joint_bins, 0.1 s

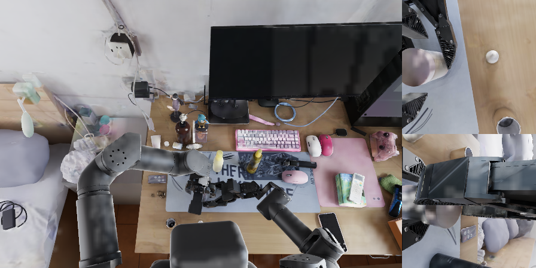R joints -17 -36 47 -82 -17 -9 53, 355 7 39, -4 92 -40, 100 4 0, 55. L joints -104 12 -130 -100 -9 -13 -50, 351 6 84, 0 1 -100, 17 98 0, 81. Camera 38 7 1233, 46 0 -89, 1 -100 0

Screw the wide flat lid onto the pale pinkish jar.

128 128 128 127 128 129 127 104 128 128 128 128 128 128 128 193
